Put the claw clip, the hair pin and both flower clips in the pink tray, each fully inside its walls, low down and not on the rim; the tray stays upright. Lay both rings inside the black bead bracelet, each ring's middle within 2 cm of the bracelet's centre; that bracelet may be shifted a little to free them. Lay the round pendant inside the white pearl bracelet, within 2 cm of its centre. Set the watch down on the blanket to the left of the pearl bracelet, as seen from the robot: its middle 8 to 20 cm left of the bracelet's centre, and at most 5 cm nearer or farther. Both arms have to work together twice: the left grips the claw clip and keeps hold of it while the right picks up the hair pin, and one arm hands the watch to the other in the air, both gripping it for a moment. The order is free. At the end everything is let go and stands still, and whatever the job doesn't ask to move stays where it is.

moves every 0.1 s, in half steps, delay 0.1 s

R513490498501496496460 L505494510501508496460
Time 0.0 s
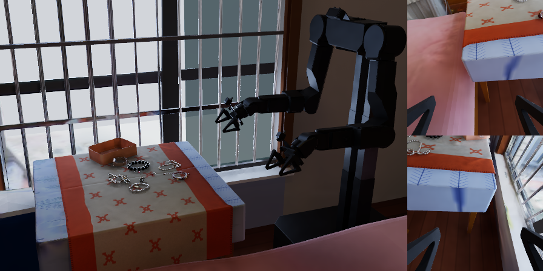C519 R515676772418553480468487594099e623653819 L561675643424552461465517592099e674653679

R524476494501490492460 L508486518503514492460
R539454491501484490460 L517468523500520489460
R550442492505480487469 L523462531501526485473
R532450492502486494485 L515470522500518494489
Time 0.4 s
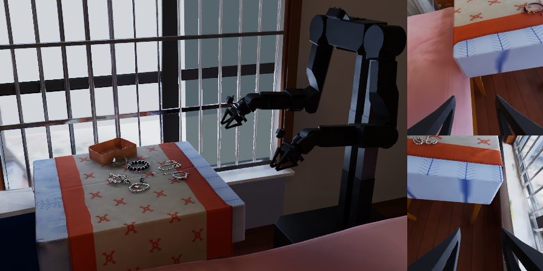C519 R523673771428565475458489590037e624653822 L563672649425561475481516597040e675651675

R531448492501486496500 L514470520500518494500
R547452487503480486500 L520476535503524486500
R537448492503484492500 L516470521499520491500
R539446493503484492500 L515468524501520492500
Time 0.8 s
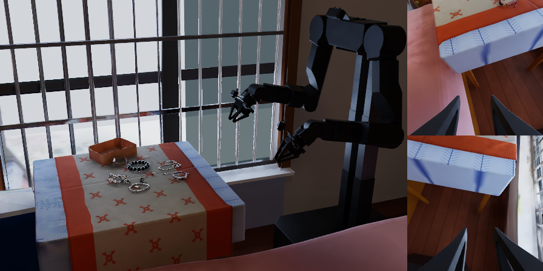C519 R529666770436571470450491586032e624652826 L565668654426566485494515599037e678649670

R552448487503478486500 L518468534502524488500
R535448491502484494500 L512466526499520491500
R533446491502484494500 L511462523499522491500
R548446483503480486500 L511456536504530489500
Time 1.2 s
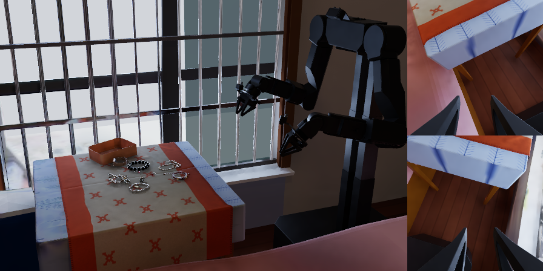C519 R541660768453581465438498579032e622650830 L571664662433575502514510599037e679646664

R525448490501486498500 L505462517498518495500
R510450489499490504500e463478533 L505462517498518495500
R518464492501490496500e457474542 L513468534502526488500
R510466497504488501500 L504466518498518493500
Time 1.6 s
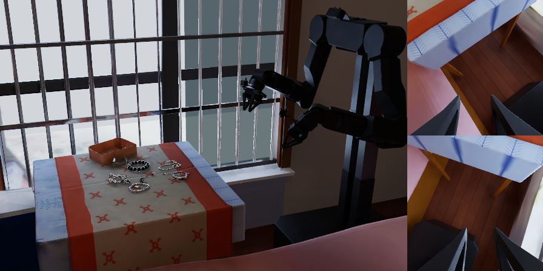C519 R547654767461584463433501574032e619648832 L574659667440579513529506595037e677643659

R499474491498494506500 L502468513499514496500
R496484492 L507476522502516494500e490466452
R498488493e472476532 L505476517499516496500e490460444
R496488494e466470541 L506478506496514494500
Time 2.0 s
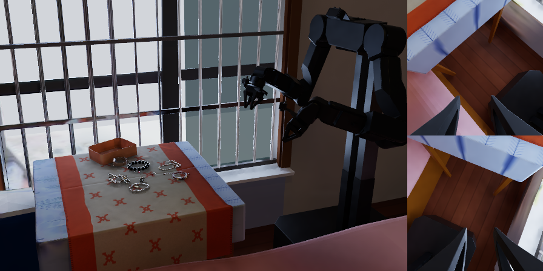C519 R548652766462584462432503573032e615645837 L576654671448583522542502591037e675639651

R496486501502494505500 L501482509499508497500
R496484494 L499486515501508498500e491470465
R498488493e477480522 L502486513501508498500e491462454
R499494497e471470534 L504484501494510498500
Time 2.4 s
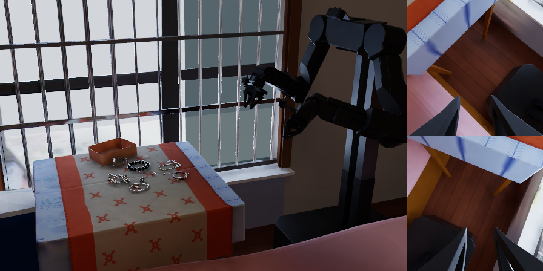C519 R547651766461584462430501572032e612642841 L577652674452584526547500588037e673634646

R498500506506498502500 L503484510499508497500
L500488513501506498500e489470471
Re484482520 L495490507e493472472
Re484482520 L501494492
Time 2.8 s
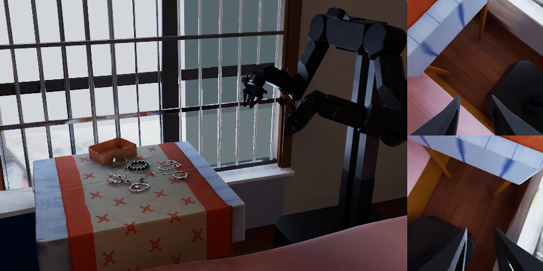C519 R547651766461584461430501572032e609640844 L578651675455585527551499586037e672629640

L498494499
L497494501
L497494501
L497496501
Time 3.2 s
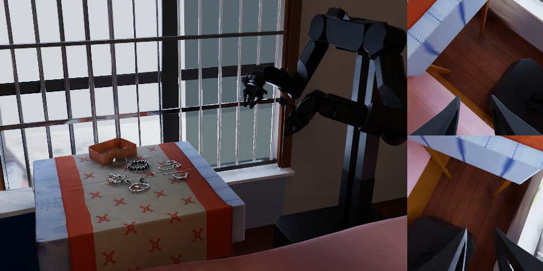C519 R547651766461584462430500572032e608638845 L578650675455585527551499586037e672627638

L497496501
hold
hold
hold
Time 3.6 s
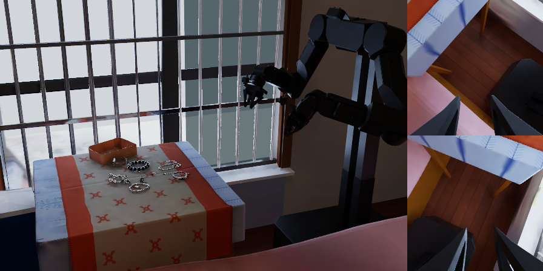C519 R547651766461584462430500572032e608638846 L577650675455585527551500586037e672627638

hold
B505500501
B510500501
B515499501
B518499500
B520499500
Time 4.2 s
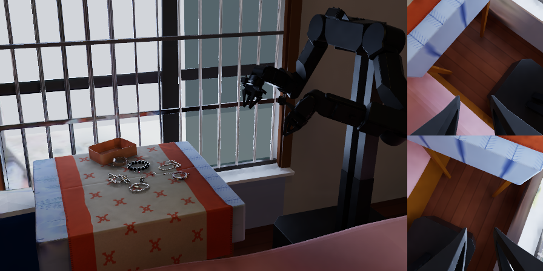C519 R545650766461584462430500572032e606638845 L575650674455585527551500586037e670627637

B520499500
B520498500
B520498500
B520498500
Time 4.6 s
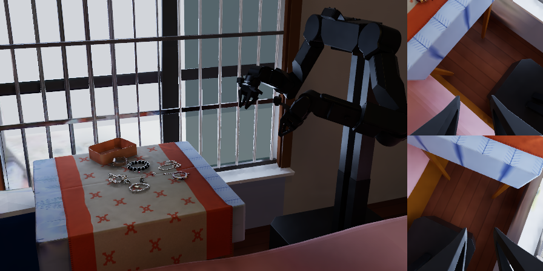C519 R540650764461584462430500572032e601638843 L570650672455585527551500586037e665627636

B520498501
B520498501
B520498500
B520498500
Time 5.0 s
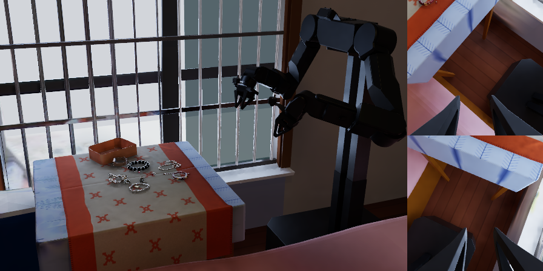C519 R535650762461584462430500571032e596638842 L566650671455585527551500586037e660627634

B520498500
B520498501
B520498501
B520497500
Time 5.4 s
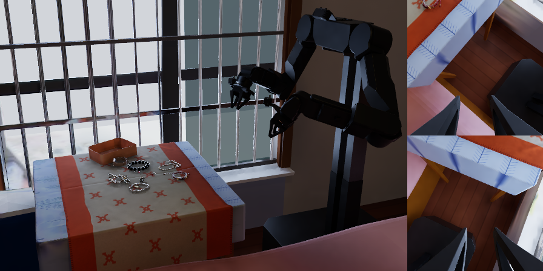C519 R531650761461584462430500571032e592638841 L562650670455585527551500586037e656627633

B520497500
B519497500
B519498501
B519498501
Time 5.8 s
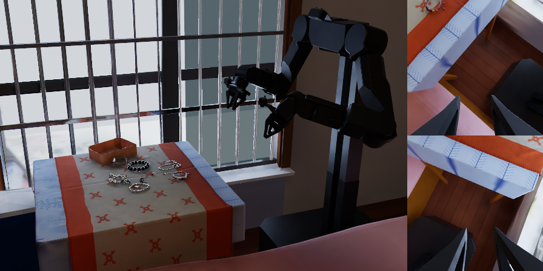C519 R526650760461584462430500571032e586638839 L556650668455585527551500586037e651627632

B520498500
B520498500
B520498500
B520498500
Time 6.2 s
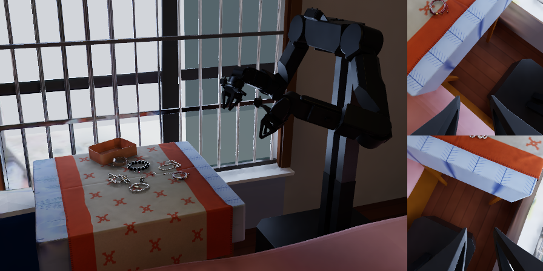C519 R522650758461584462430500571032e582638838 L552650667455585527551500586037e647627631

B520498501
B520498501
B520498500
B520498500
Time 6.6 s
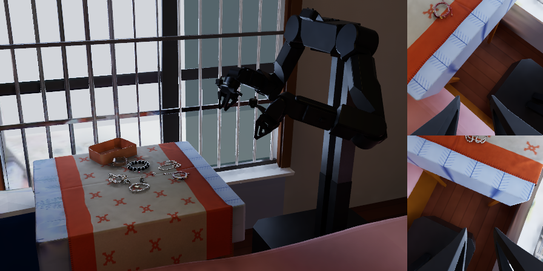C519 R517650757461584462430500571032e577638836 L547650665455585527551500586037e642627629

B520498500
B520498500
B520498501
B520498501
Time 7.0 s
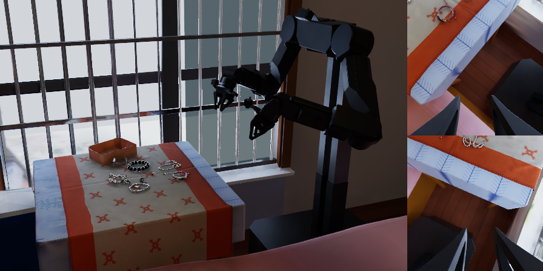C519 R511650755461584462430500571032e572638835 L542650664455585527551500586037e637627627

B520497500
B520497500
B520497501
B519498500
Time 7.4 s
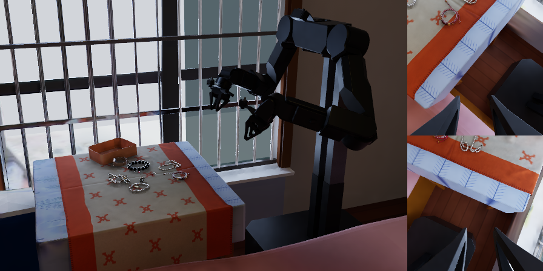C519 R507650754461584462430500571032e567638833 L537650662455585527551500586037e632627626

B519498500
B519498501
B520498501
B520498500
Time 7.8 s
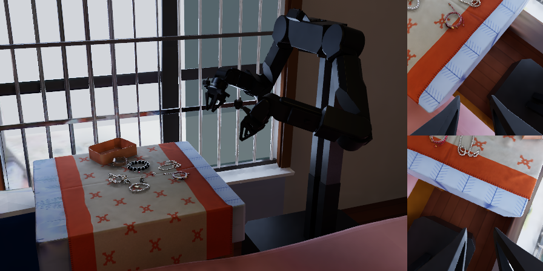C519 R503650752461584462430500571032e563638832 L533650661455585527551500586037e628627625

B520498500
B520498501
B520498500
B520498500
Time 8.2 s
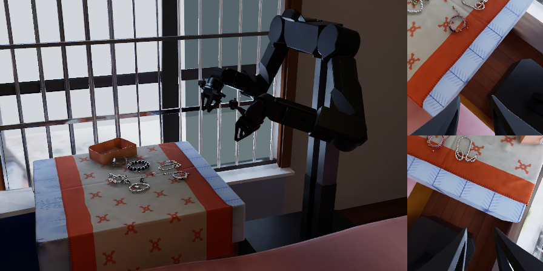C519 R497650751461584462430500571032e558638830 L528650659455585527550500586037e623627623

B520498501
B520498501
B520498500
B520498500
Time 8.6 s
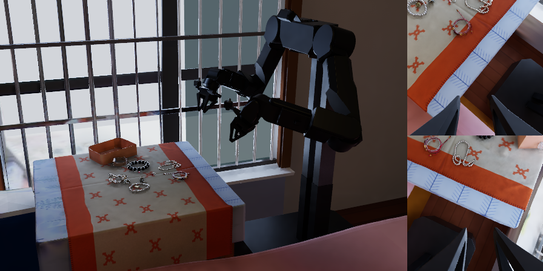C519 R493650749461584462430500571032e553638829 L524650658455585527550500586037e619627622

B520497500
B520497500
B520497501
B520498501
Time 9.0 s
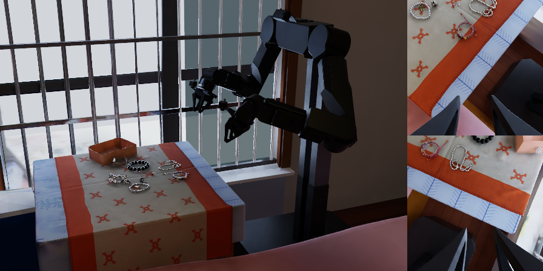C519 R488650748461584462430500571032e548638828 L519650656455585527550500586037e613627620

B519498500
B519498500
B519498501
B520498501
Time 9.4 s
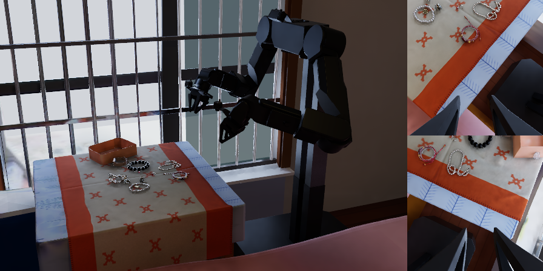C519 R483650746461584462430500571032e543638826 L514650655455585527550500586037e609627619

B520498500
B520498500
B520498501
B520498500
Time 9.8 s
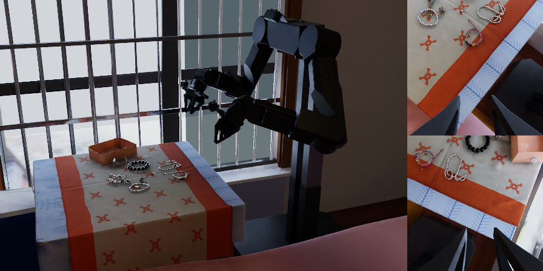C519 R479650745461584462430500571032e539638825 L510650654455585527550500586037e605627618

B520498500
B520498500
B520498501
B520498501
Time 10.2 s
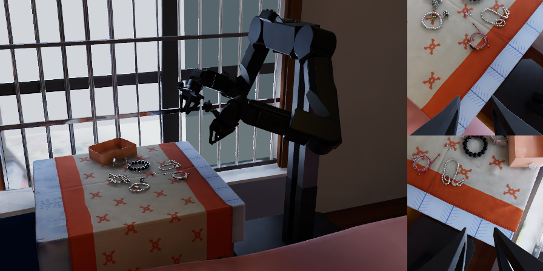C519 R474650743461584462430500571032e534638823 L505650652455585527550500586037e600627616

B520497500
B520497500
B520497501
B520498501
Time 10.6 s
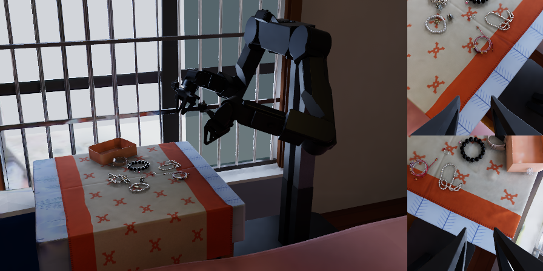C519 R469650742461584462430500571032e529638822 L500650651455585527550500586037e595627615

B520498500
B519498500
B519498500
B519498500
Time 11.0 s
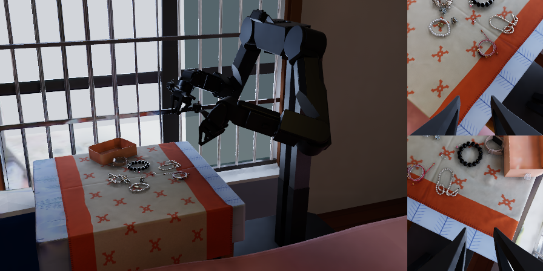C519 R464650740461584462430500571032e524638820 L495650649455585527550500587037e590627613

B520498501
B520498501
B520498500
B520498500
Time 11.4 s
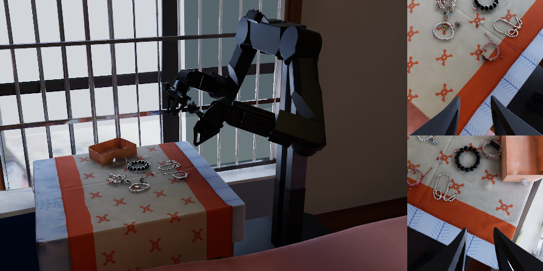C519 R459650739461584462430500571032e519638819 L490650647455585526550500587037e585627612

B520498500
B520498501
B520498501
B520498500
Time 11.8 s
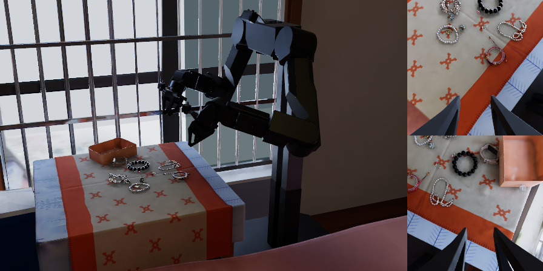C519 R455650737461584462429500571032e515638817 L486650646455585526550500587037e581627610

B520498500
B520497500
B520497501
B520497501
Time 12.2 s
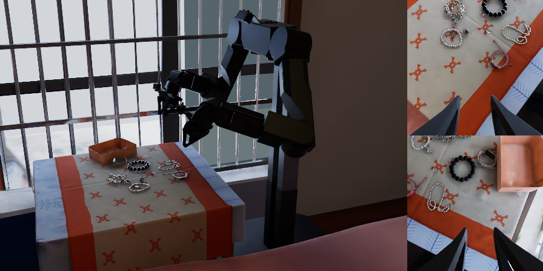C519 R450650736461584462429500571032e510638816 L482650645455585526550500587037e577627609

B520498500
B520498500
B519498501
B519498500
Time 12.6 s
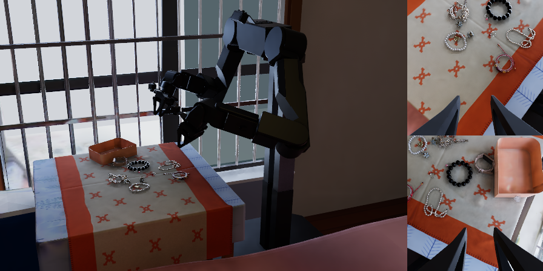C519 R446650734461584462429500571032e506638814 L477650643455585526550500587037e572627608

B519498500
B520498500
B520498501
B520498501
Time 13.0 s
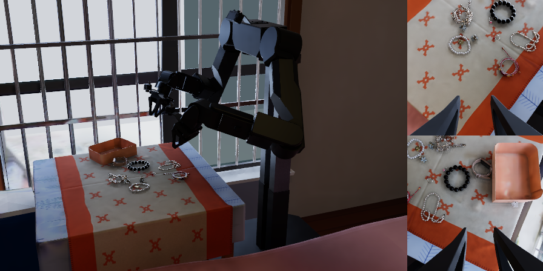C519 R440650733462584462429500571032e500638813 L472650642455585526550500587037e567627606

B520498500
B520498500
B520498501
B520498501
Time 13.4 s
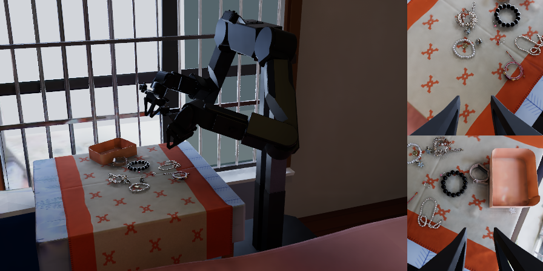C519 R436650731462584462429500571032e496638811 L468650640455585526550500587037e563627605

B520498500
B515498500
B510498500
B505498500
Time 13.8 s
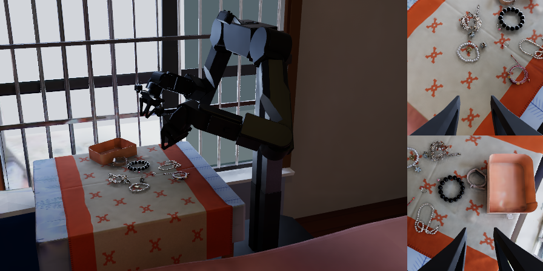C519 R432650730462584462429500571032e492638810 L463650639454585526550500587037e559627603

hold
hold
hold
R495508490501504496500
R488518481505508491500
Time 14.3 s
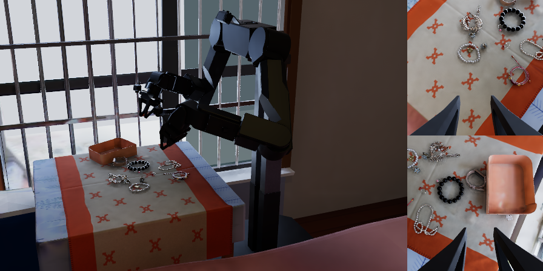C519 R431651730462584463430500571032e489638808 L462650639454585526550500587037e558627603

R476530461509512486500e449502453
R471540445510516480500e436500438
R468546443514514480500
R468550441513516477500
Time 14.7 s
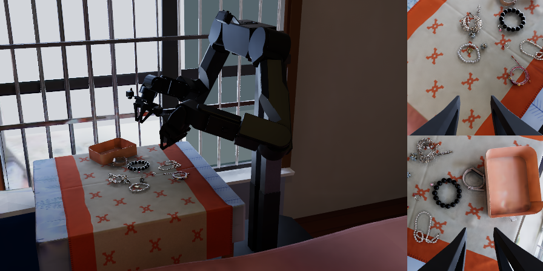C519 R425657723468591473438501579032e480638800 L462650639454585526550500587037e558627603

R480540456509512482500
R477538459508512484500e441476459
R474544456514516480500e417456459
R471534470516510487500
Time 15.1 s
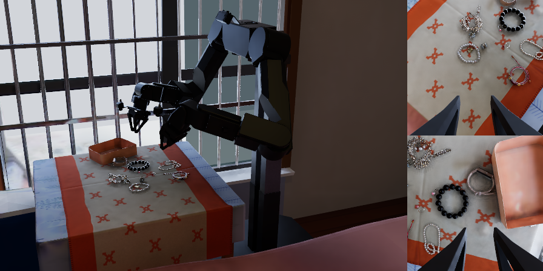C519 R422664713479596482448505585032e471636788 L462650639454585526550500587037e558627603

R471534470514512486500
R478548456512516479500e445468435
R480536456512510485500
R473528462511512487500
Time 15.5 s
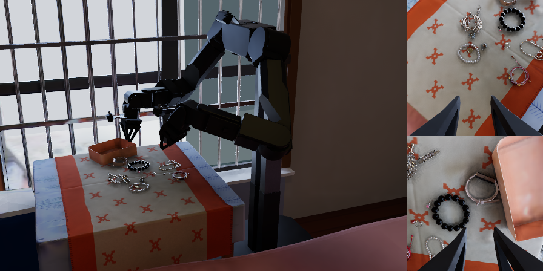C519 R416671707488599492456502590032e459629778 L462650639454585526550500587037e557627603

R478538462511514483500
R480536463511512483500e460464434
R485530471509510488500e463462450
R480526486512506496500
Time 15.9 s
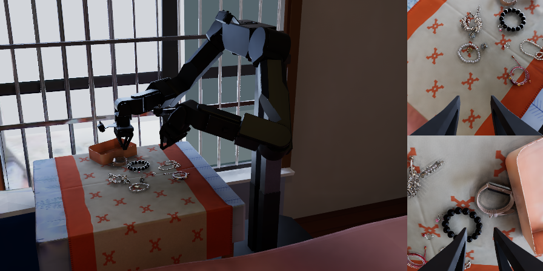C519 R412676701497600498463501593032e454625767 L463650639454585526550500587037e558627603

R490528486507506492500
R501522479503504493500
R501516485e485480484
R499514491e481476493
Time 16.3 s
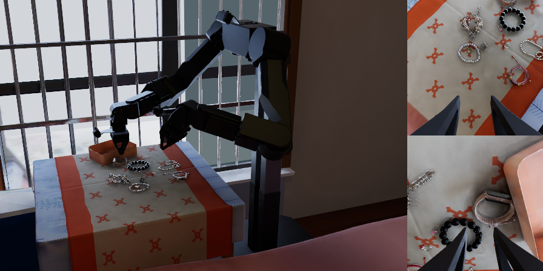C519 R412681699502600500468501595032e451623763 L463650638454585526550500587037e558627603

R492510504505496504500
R494516511
R497520507
R500520504e491488497
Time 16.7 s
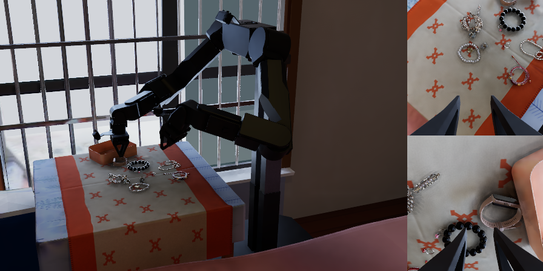C519 R410683698500600500467500594032e449620761 L463650638454585526550500587037e558627603

R506514500e493488497
R493502508505500504500
R490496505
R492496504
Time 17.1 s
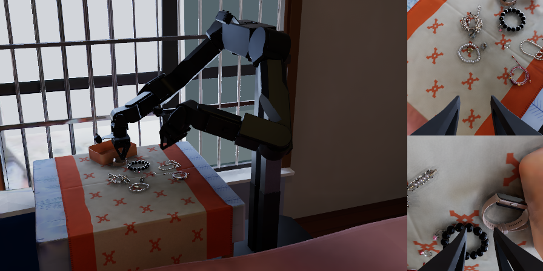C519 R412685697502600500466501594032e449619761 L463650639454585526550500587037e558627603

R492496504
R492496504
R495498502
hold
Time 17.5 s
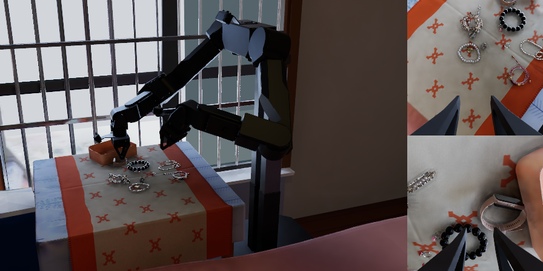C519 R412685698501600500466500594032e448619761 L463650639454585526550500587037e558627603

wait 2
R496512500
R491524501
R496530500
R503530497
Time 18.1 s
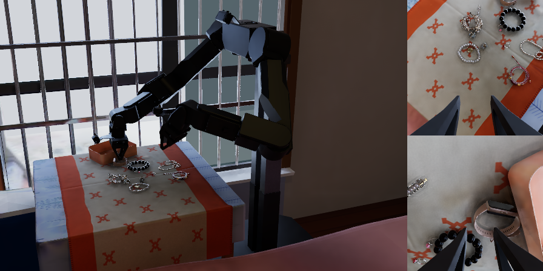C519 R409687700499600502467498594032e448619761 L463650639454585526550500587037e558627603

R514520486e497496486
R518520485e497496486
R507516494
R504516495
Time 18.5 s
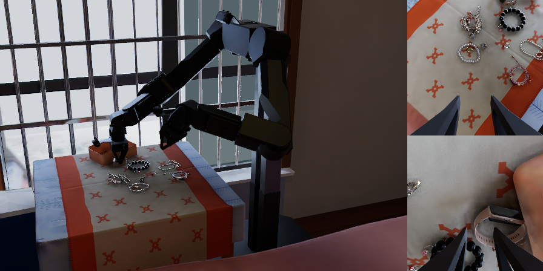C519 R409691700500600501468499595032e448619760 L463650639454585526550500587037e558627603

R507518492
R514520486
R516522487
R516518487
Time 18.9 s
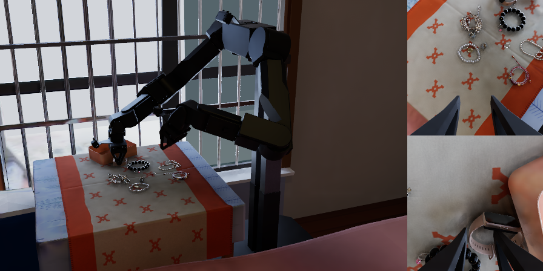C519 R408692700499600501468498595032e448619759 L463650639454585526550500587037e558627603

R517514489
R517510489
R517510489500498496494
R517510489499498497494
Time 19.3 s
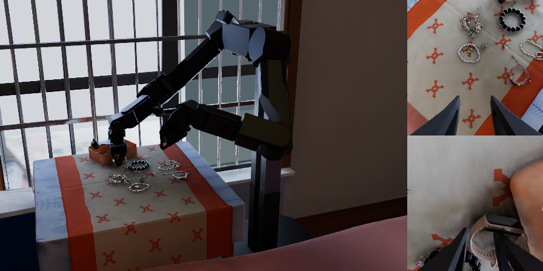C519 R408693700499600502468498595031e448619758 L463650639454585526550500587037e558627603

R517510489499498497488
R512506490499498497488e498496495
R511506493499498497488
R500500500502498501490
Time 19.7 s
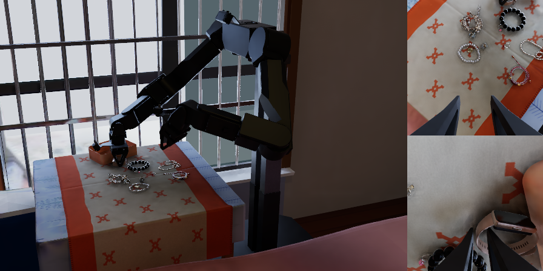C519 R410695699501600501467500594013e448619758 L463650639454585526550500587037e558627603

R498498499500500500492
R499500497500500500495
R501500498500500500495
R498498499500500500495
